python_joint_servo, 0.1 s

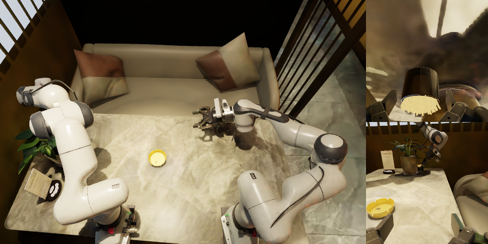R joints 108 -78 -111 -130 5 145 -110, 504 -68 142, -3 97 -23, 100 3 0, 88. L joints 23 58 21 -71 3 91 32, 409 726 38, -64 -9 -76, 14 -99 1, 79. Camera -177 -13 1165, 54 0 -84, 2 -100 1
right.servo_j([1.884, -1.368, -1.931, -2.260, 0.086, 2.532, -1.926])
right.gripper.move(0.088)
left.servo_j([0.399, 1.006, 0.361, -1.247, 0.051, 1.594, 0.550])
left.gripper.move(0.079)

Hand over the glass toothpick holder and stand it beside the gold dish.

left.servo_j([0.390, 0.975, 0.364, -1.297, 0.058, 1.619, 0.546])
left.gripper.move(0.080)
